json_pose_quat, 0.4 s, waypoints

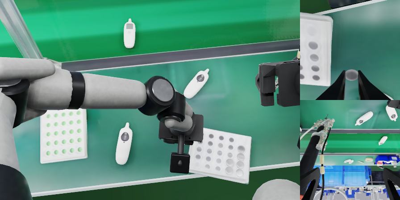R 278 -245 362, 56 2 -83, -2 100 0, 89. L 291 -81 64, 2 0 -100, 18 98 0, 18. Camera 11 20 860, 45 -4 -89, -10 -100 0
{"right": {"position": [0.278, -0.245, 0.362], "rotation": [0.293, -0.011, 0.956, 0.005], "gripper": 0.089}, "left": {"position": [0.291, -0.081, 0.064], "rotation": [0.009, 0.090, 0.996, 0.001], "gripper": 0.018}}

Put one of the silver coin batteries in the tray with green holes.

{"left": {"position": [0.306, 0.082, 0.060], "rotation": [0.005, 0.018, 1.000, 0.003], "gripper": 0.014}}
